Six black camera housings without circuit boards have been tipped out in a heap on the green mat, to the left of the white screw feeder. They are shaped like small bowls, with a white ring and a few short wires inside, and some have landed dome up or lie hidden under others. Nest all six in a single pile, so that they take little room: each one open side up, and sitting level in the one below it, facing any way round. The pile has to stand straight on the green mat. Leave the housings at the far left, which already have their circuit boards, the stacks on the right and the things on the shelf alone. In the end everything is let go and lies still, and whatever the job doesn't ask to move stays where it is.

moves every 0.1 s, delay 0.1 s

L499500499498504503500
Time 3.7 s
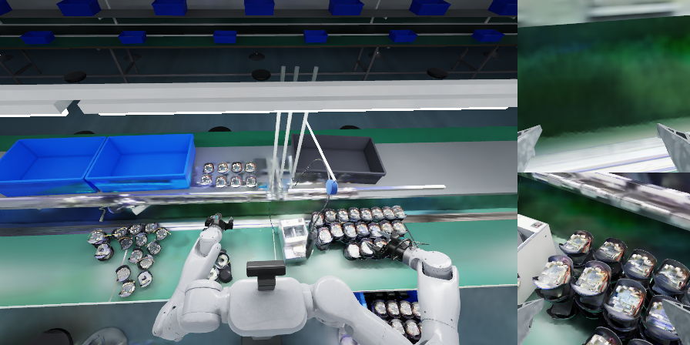C551 R629735351459557571585496553082e615691240 L455770394508558581599501490083e419752272

L498500498496508507500
L492500493493516513500
L489502487491523517500e439439518
L480502483491526519500e432415518
L476503480491529520500
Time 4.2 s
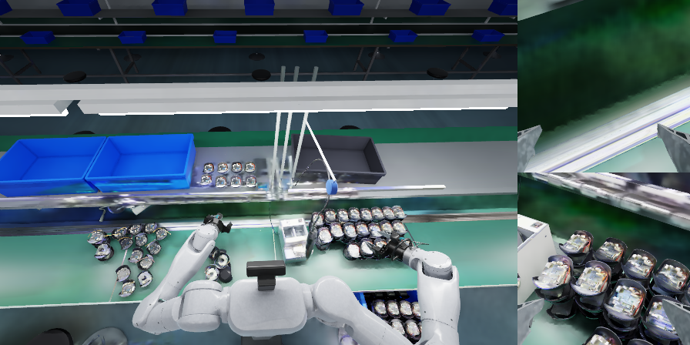C551 R629735351459557571585496553082e615691240 L454771389519569570591514462083e403736278

L474503478492530519500
L473503478494531517500
L473504477494531514500
L473505476495531512500
L475504477497532509500
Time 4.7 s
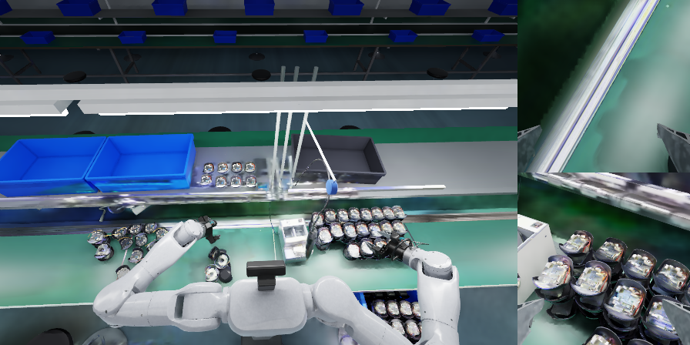C551 R629735351459557571585496553082e615691240 L445773377532583545548527416083e388703281

L476505476497533507500
L476506477498533505500
L478506478499533503500
L480506479500533501500
L484506480501534498500
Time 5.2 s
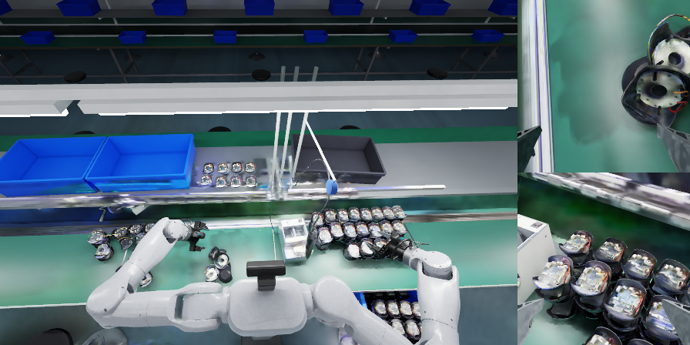C551 R629735351459557571585496553082e615691240 L435776364544588520492526404083e388697280

L488507484502531495500
L491507489503528494500
L496506495503519495500
L500505500502512496500
L501503500501506498500
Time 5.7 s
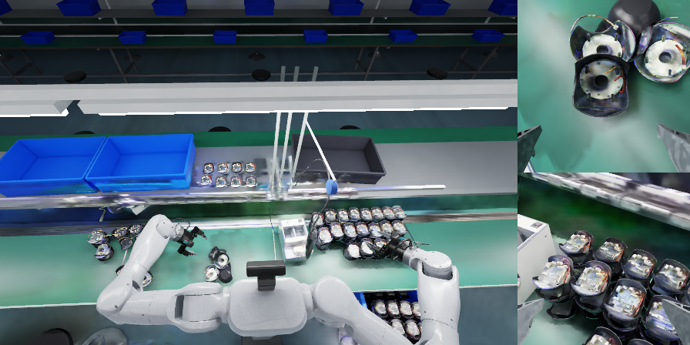C551 R629735351459557571585496553082e615691240 L430779356554584495444532423083e389707283

L502500502e500499502
hold
hold
hold
hold
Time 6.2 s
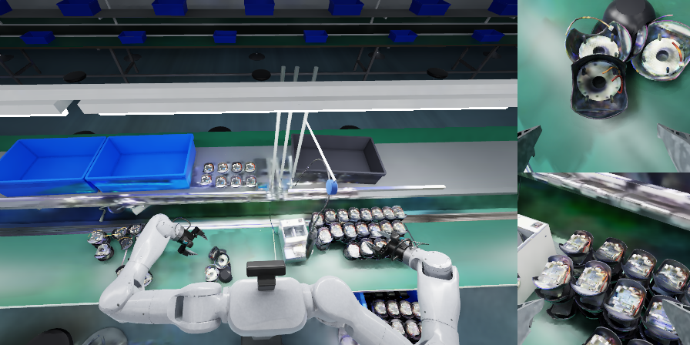C551 R629735351459557571585496553082e615691240 L430780356555583494442533425083e389708284

L502504500500499499500
L504508500499498499500
L508519499498498499500
L514526499499497499500
L517528497
L518526496
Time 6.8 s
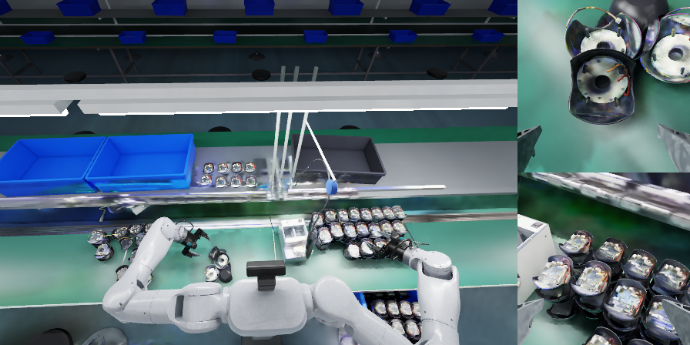C551 R629735351459557571585496553082e615691240 L434787356557582496446533423083e390712284

L516521497
L514518497
L511515498
L511515498
L508511499
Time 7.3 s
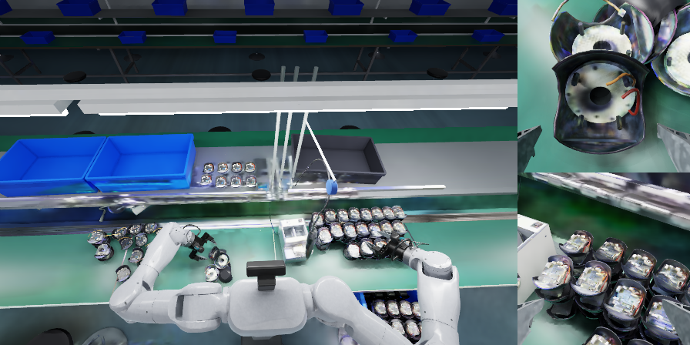C551 R629735351459557571585496553082e615691240 L440796355557582496446533423083e392718285

L505507499e501501504
L502504500499500500494e500499504
L499502500499500500494
L499500501500500500488
L500501500500500500488
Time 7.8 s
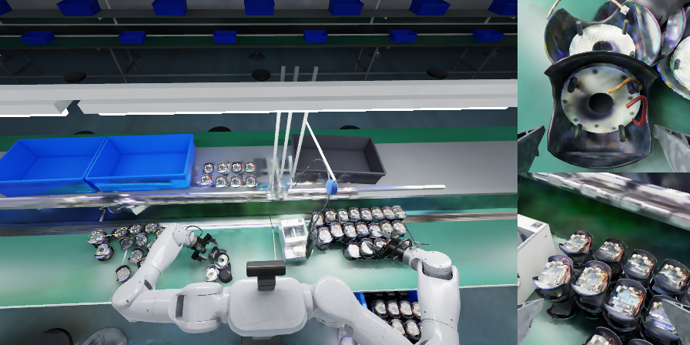C551 R629735351459557571585496553082e615691240 L442799355557582495446533423078e393719286

L500501500500500500488
L500501500500500500488
L500500500500500500488
L500500500500500500494
L500497500500500500494
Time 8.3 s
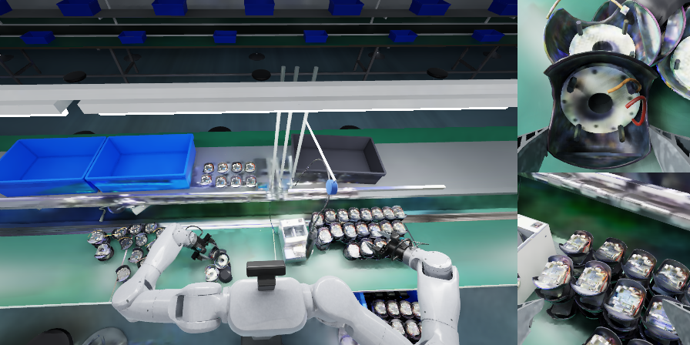C551 R629735351459557571585496553082e615691240 L442799355557582495446533423066e393719286

L500493500500500500494
L500484500500500500504
L499477501
L500474501
L502475501
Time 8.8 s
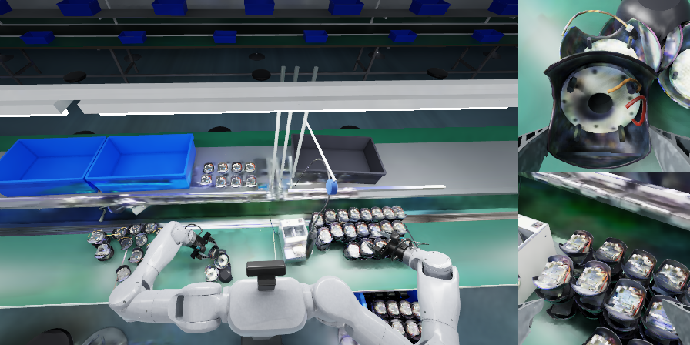C551 R629735351459557571585496553082e615691240 L443792355558582494446533423066e392716286

L502485501
L500494501
hold
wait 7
L504494500501500504500
L508489500503500507500
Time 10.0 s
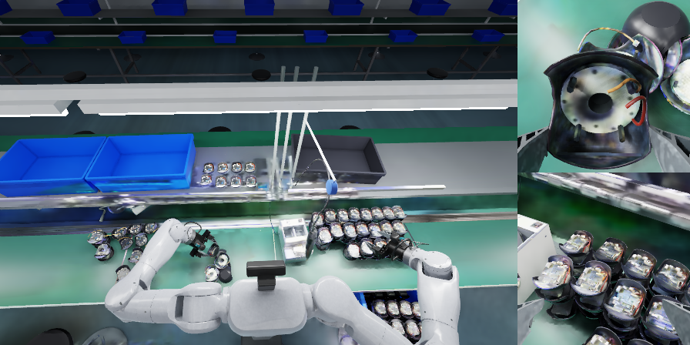C551 R629735351459557571585496553082e615691240 L443787355556582495446532423066e391714286

L527487501506501513500
L541489500507501519500
L559493499508503519500
L564499500509503519500
L568505500508503517500e534541552
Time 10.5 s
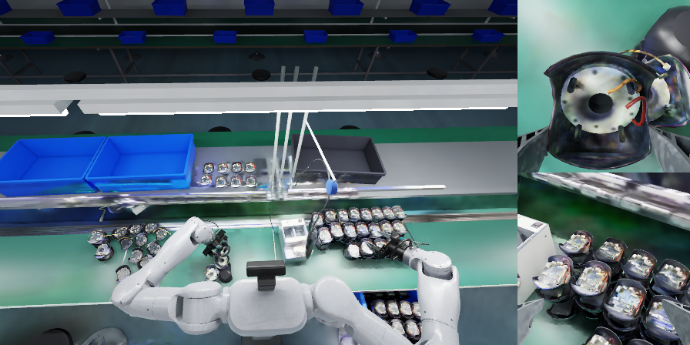C551 R629735351459557571585496553082e615691240 L458784355527596504438521424066e395718293

L568509500508503516500e540523566
L561517500507503518500
L558523500507504519500
L541527502506504518500e556477572
L528528504506504515500e553484550
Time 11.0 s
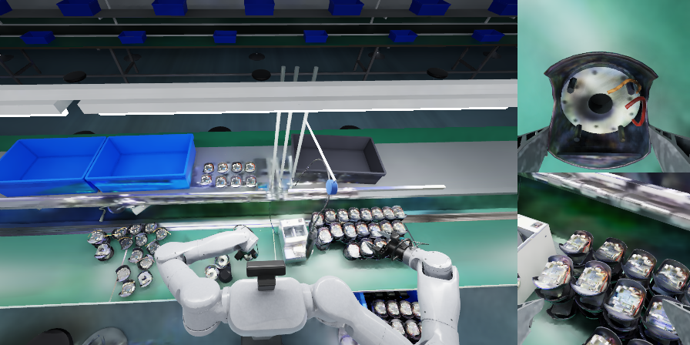C551 R629735351459557571585496553082e615691240 L487793354495599515433508426066e415726324

L514524504504502510500
L507518502503501506500
L502511502502500503500
L502507499e509487510
L501503500500500501517e507482512
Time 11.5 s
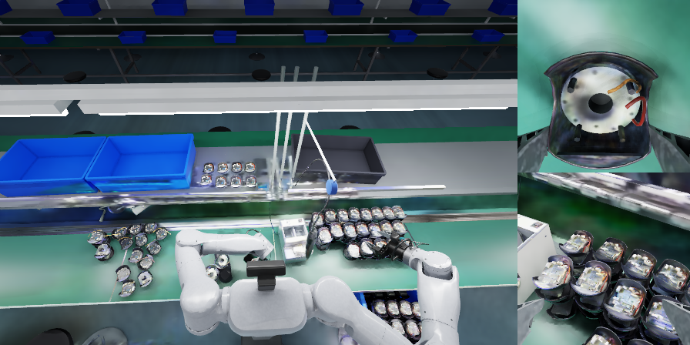C551 R629735351459557571585496553082e615691240 L493802355483596521431503428066e429723336

L499499505501501501517
L500500504501501500512
hold
hold
hold
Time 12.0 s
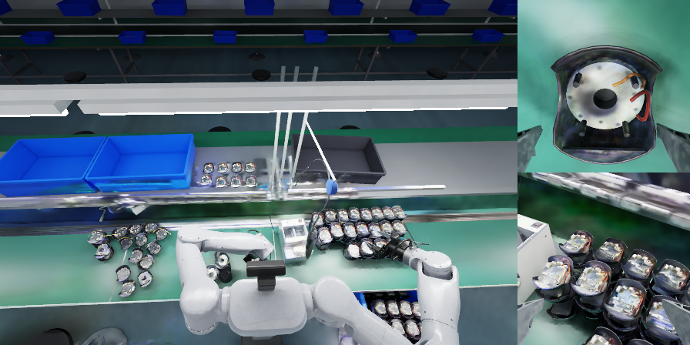C551 R629735351459557571585496553082e615691240 L493803355483596521431503428082e431718339

L500495501
L500491500
L499477499500499499494
L498465498500498499494e495465509
L481458498501495495488e473457498
L462457498502493493488
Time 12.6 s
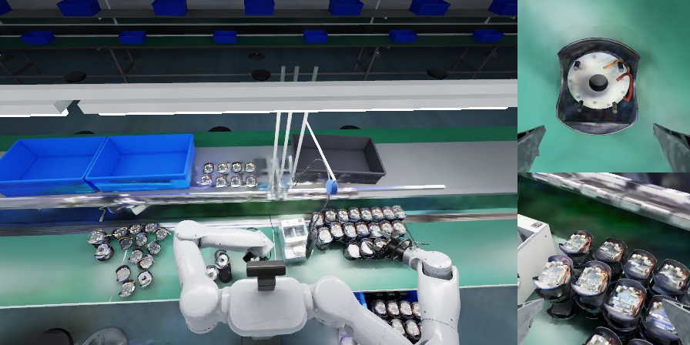C551 R629735351459557571585496553082e615691240 L492793354484597519433504426075e427711338

L448464493500490493488
L446469492499490492488
L447477492499490492488e444477440
L449482494500490492488e453479436
L463493496500492495488
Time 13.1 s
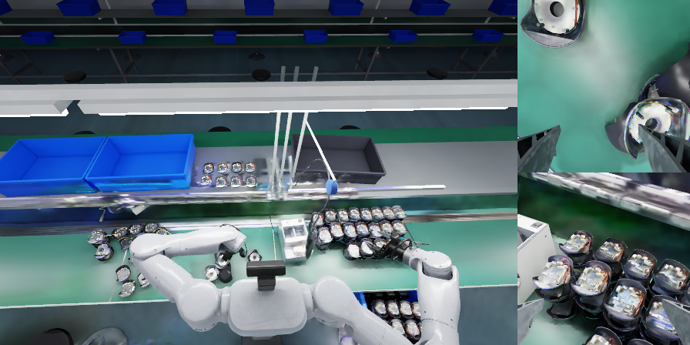C551 R629735351459557571585496553082e615691240 L468778350495599516445511417053e401699319

L476501498499493496488
L491503498499497498488
L496501500500498499488
L500500500500500500488
L500500499500500500488
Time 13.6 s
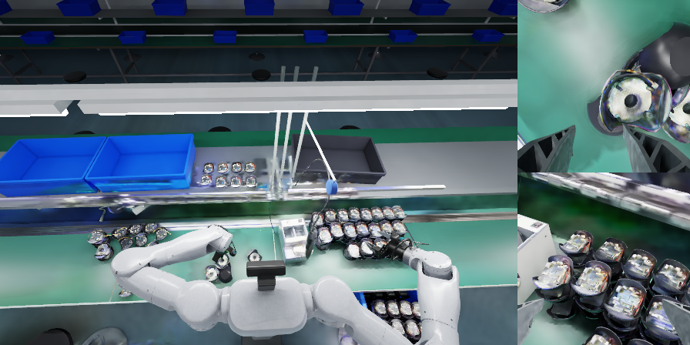C551 R629735351459557571585496553082e615691240 L459777350499599516452513413032e393697306

L501500500500500500489
L501500500500500500493
hold
hold
hold
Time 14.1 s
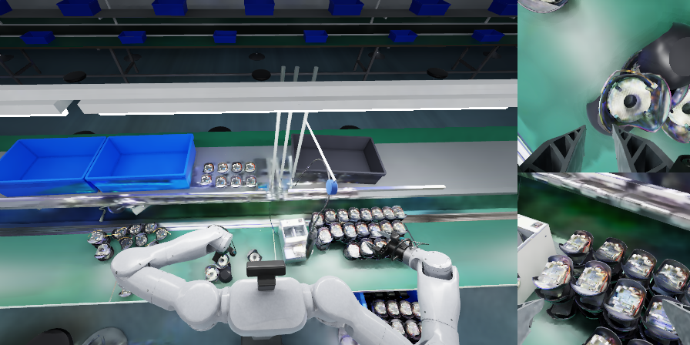C551 R629735351459557571585496553082e615691240 L459777349498599516453513413019e393697306

L501504501500501502500
L501508501499502504500
L501517501499502504500
L500523503499501503500
L499523501
L499520502
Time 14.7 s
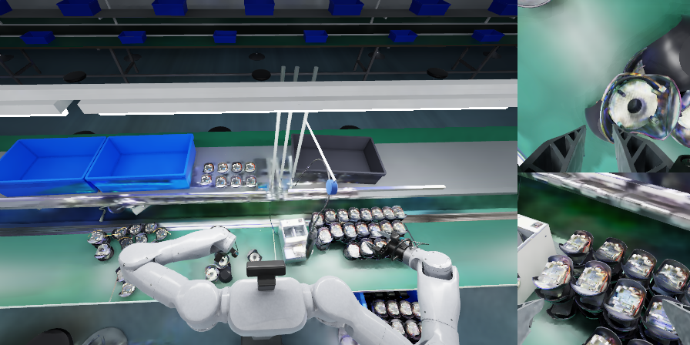C551 R629735351459557571585496553082e615691240 L460784351494599515450510414019e396699311

L499518501
L498517501
L498512501
L499508500
L500504500500500501494
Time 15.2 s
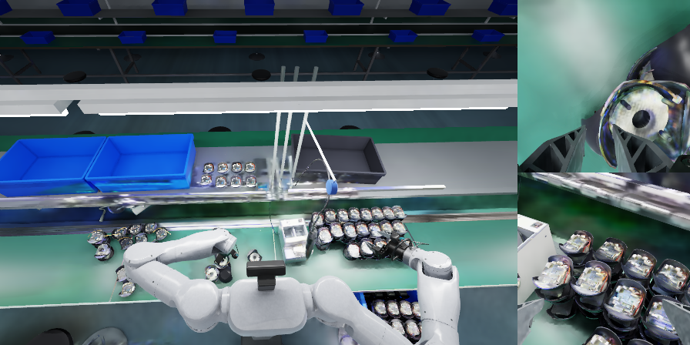C551 R629735351459557571585496553082e615691240 L459791352494599515450510414019e397702313

L500502500500500501494
L500501500500500500491
L499501500500500500492
L499501500500500500494
hold
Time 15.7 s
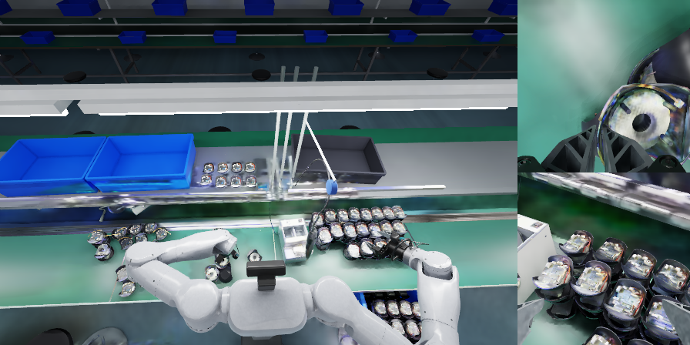C551 R629735351459557571585496553082e615691240 L459792352493599515450509414004e397702313

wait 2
L497498502500500500504
L494495505
L488487512499499500500
L484479519
L509480520493493500500
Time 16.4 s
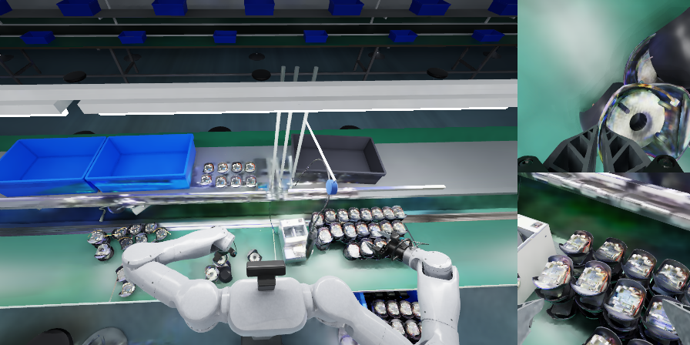C551 R629735351459557571585496553082e615691240 L456789354493599513450508414003e398701314

L537484516486488499500
L558491514486490499500
L561498509487491500500
L558504502487493500500e552499545
L552505501489493500500e549496536
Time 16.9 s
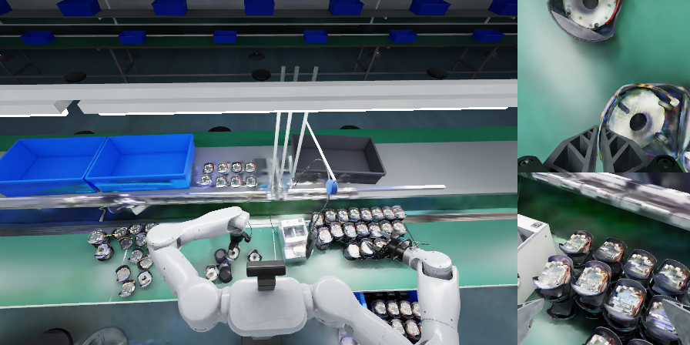C551 R629735351459557571585496553082e615691240 L475785359493599488467486407002e413702332

L533504503493495502500
L522504501495497501500
L511503499497499500500
L505500499e506494504
L502499499e503493502
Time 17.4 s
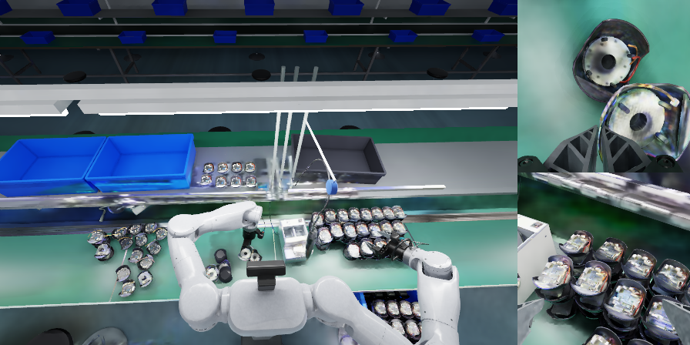C551 R629735351459557571585496553082e615691240 L488788359493597477474476406002e427702341

hold
L501499500
L502498500
L502499499
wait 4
L505500500
L510500500499500501500
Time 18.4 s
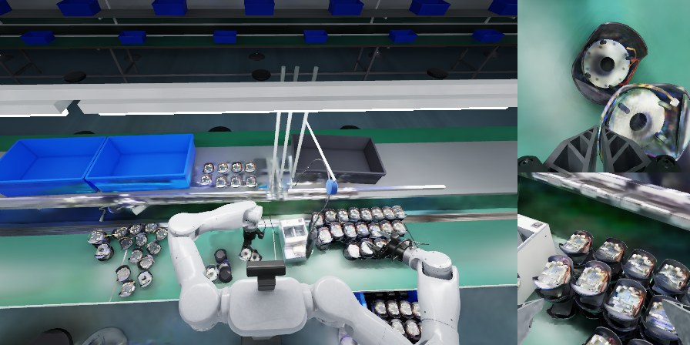C551 R629735351459557571585496553082e615691240 L489787359494597477473476407002e428700342

L519503500496500502500
L525506499495500502500e534494514
L522511499496500501500e530494511
L513513503
L507515502
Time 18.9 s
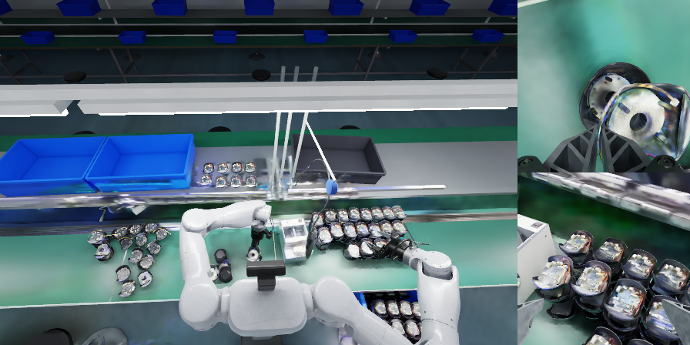C551 R629735351459557571585496553082e615691240 L498790359492595471474470408002e439699346

L505515499
L501511499e507497502
L500507500e506493502
L497503502501500501516
L499501501500500501516
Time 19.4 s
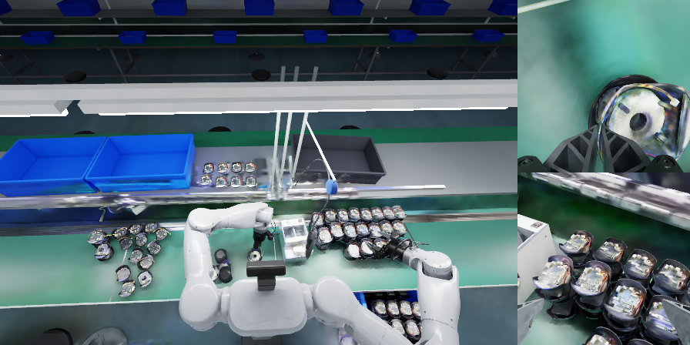C551 R629735351459557571585496553082e615691240 L500795359492595471474470408005e443700347

L499501500500500500511
hold
hold
hold
hold
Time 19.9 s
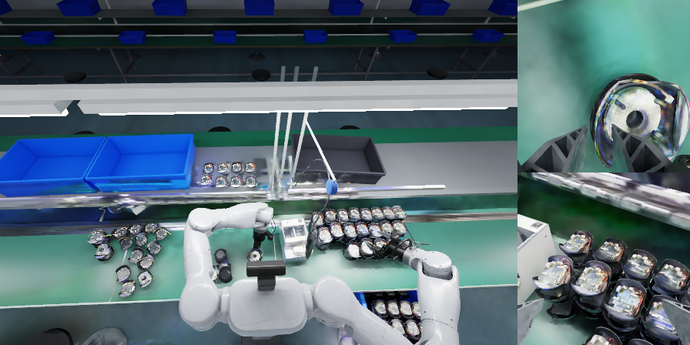C551 R629735351459557571585496553082e615691240 L500795359492595472474470408017e443699347

L500496501
L500491502
L500479505500497501500
L500470507500495503500
L484474507502484507540e494473499
L469483505503474511540e485476496
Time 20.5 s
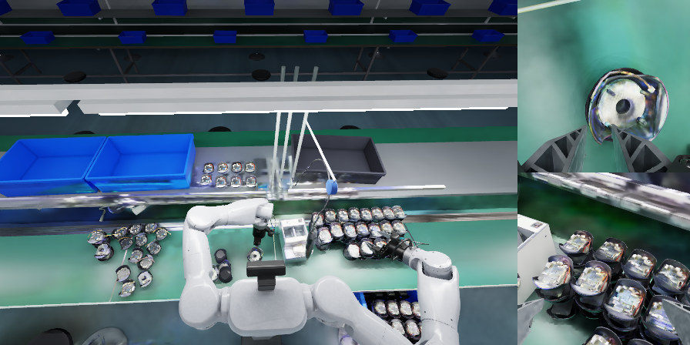C551 R629735351459557571585496553082e615691240 L499787360491595470482469407024e443694347

L453492505503472514540
L452496502502473513532
L445499504504473516520
L442501504505473517508e513455492
L441504502504472517500e511467493
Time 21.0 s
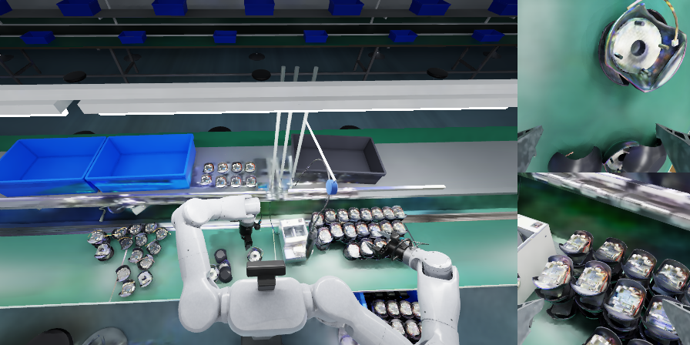C551 R629735351459557571585496553082e615691240 L482784360488594467530472409081e441677345

L444506501504473516500
L453508498504476514500
L460509496504478513500e508492499
L474508496502484510500e517493501
L484506498502491507500
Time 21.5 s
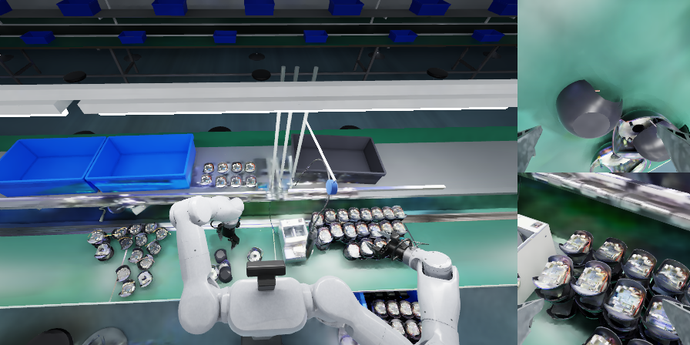C551 R629735351459557571585496553082e615691240 L458788359481592466574491434082e444667343

L493503501502496504500
L497501500e507498500
hold
hold
hold
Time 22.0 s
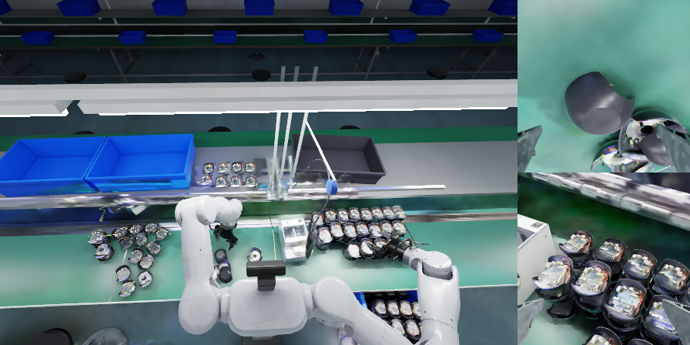C551 R629735351459557571585496553082e615691240 L454790359478591466580497440082e449666343

hold
L499499500501496500500
L499499500503491500500
L495498498506482500500
L492498496507475500500e508482493
L488497495507470500500e505482492
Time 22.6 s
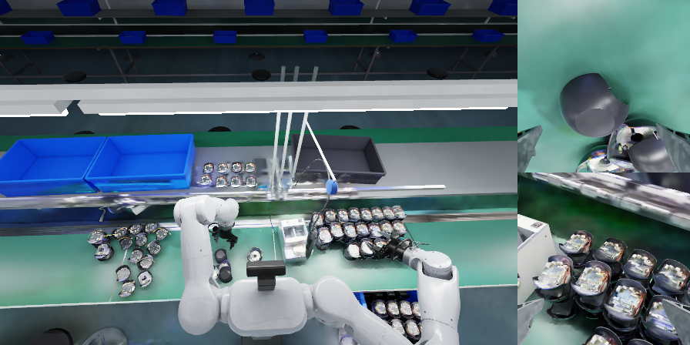C551 R629735351459557571585496553082e615691240 L455790358486593467590498457082e448663342

L486497495507468501500
L487499494505470500500
L489501493503473499500
L493503495502481500500
L496504497501488500500e400529474
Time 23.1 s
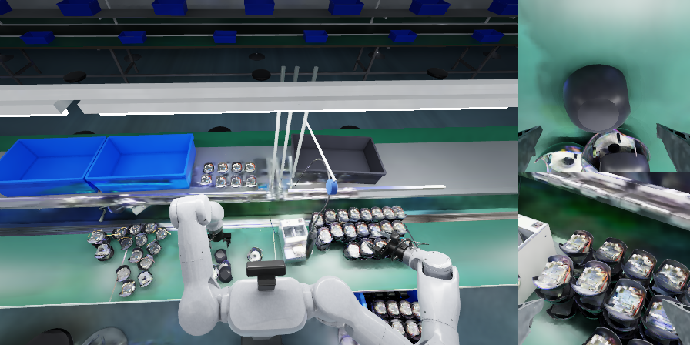C551 R629735351459557571585496553082e615691240 L449790355501596473600501507082e445658338

L507502500501492497500
L508500501501495496500e465515488
L506499501500498497500e501498499
Le510493503
Le507495502
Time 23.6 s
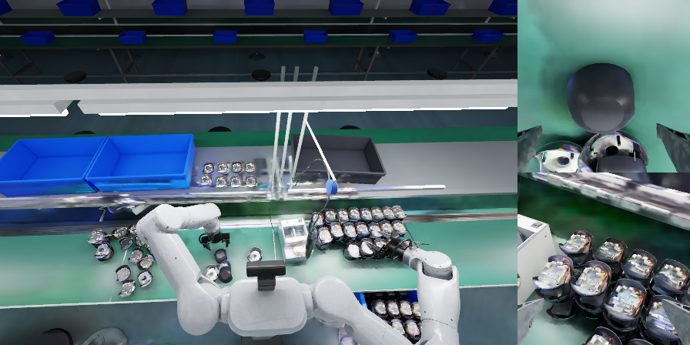C551 R629735351459557571585496553082e615691240 L450790355505597474599499515082e420667331

Le508495503
Le508495503
L503499496497501500500e481516493
L505497490494503500500e471526489
L515494476492506495500e515489506
L512495481494505496500
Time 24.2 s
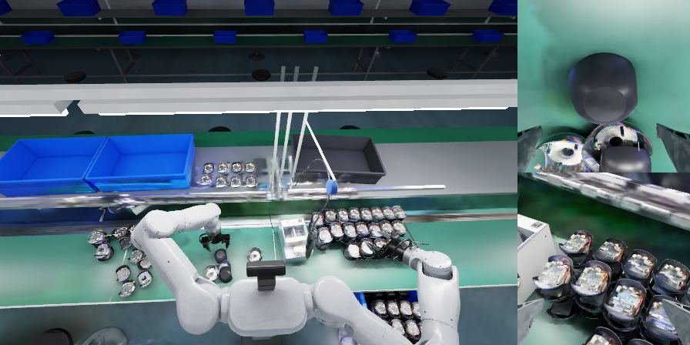C551 R629735351459557571585496553082e615691240 L452790351506595469599498511082e416671330

L495495494497503503500
L497499500e552475515
L497500501e544480513
L490499502501502505500
L497500501
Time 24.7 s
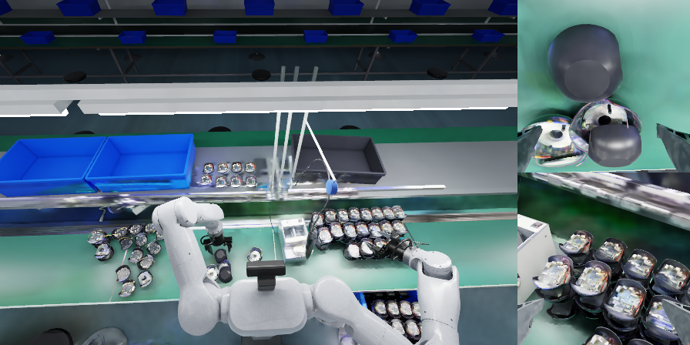C551 R629735351459557571585496553082e615691240 L453788348506593465600497508082e434660336

L498499500
L498499501
L497499501
L498500501e499500500
Le497501499
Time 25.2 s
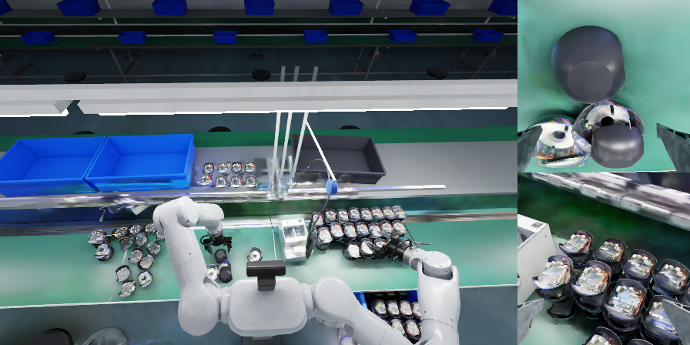C551 R629735351459557571585496553082e615691240 L453788348505594465600498508082e435659336

hold
hold
hold
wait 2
L503497492499501500500
L507494484499502500500
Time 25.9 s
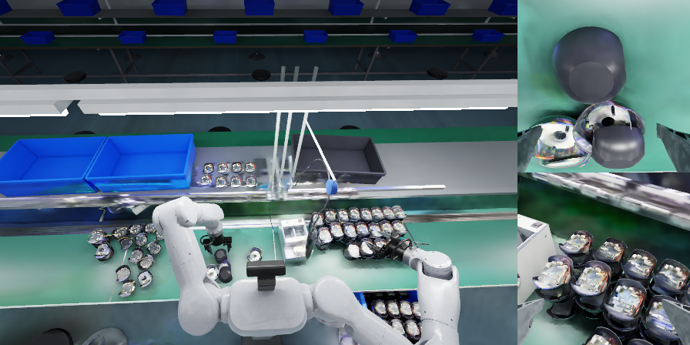C551 R629735351459557571585496553082e615691240 L453788348505594465600498508082e435659336

L513491469499504500500
L516489459499505500500e514479491
L512493465498504501500e515485494
L507498477499503501500
L503500489
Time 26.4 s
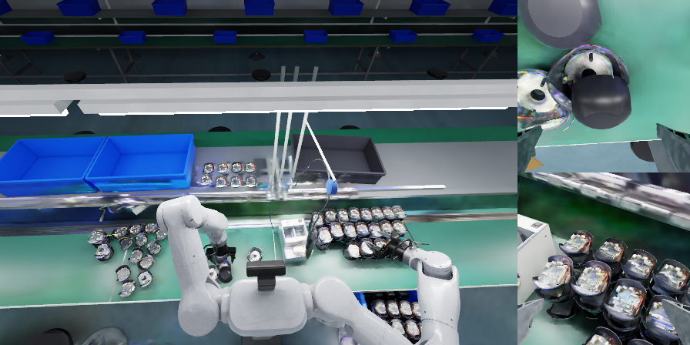C551 R629735351459557571585496553082e615691240 L459785333503593464600497501082e441652334

L501500495
L500500500
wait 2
L500503497500497499500
L500506494500494499500
L500514488499494499500
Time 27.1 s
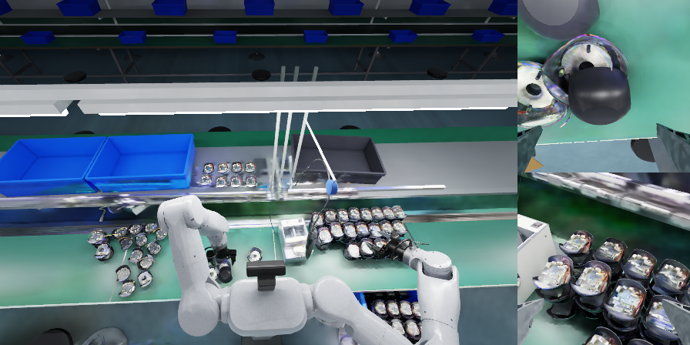C551 R629735351459557571585496553082e615691240 L459786331504593464600497502082e441653334

L504520487498495499500
L505521487498497498500
L505519490e496517508
L502517492e500514508
L500516492
